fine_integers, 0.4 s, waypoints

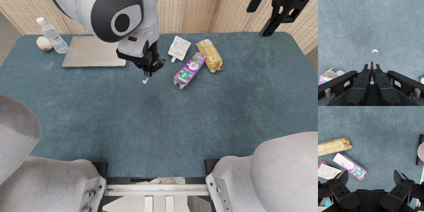R 327 -247 318, -1 0 -100, -100 0 1, 85. L 359 21 107, -1 -1 -100, 36 93 -1, 1. Camera 9 -14 524, 45 0 -89, -2 -100 -1
32721,-24670,31845,22239,-22165,-87,8493,35932,2115,10720,-5668,-30871,217,148

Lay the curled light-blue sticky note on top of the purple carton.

32721,-24670,31845,22239,-22165,-87,8493,40565,-10280,10130,-7346,-30520,92,34
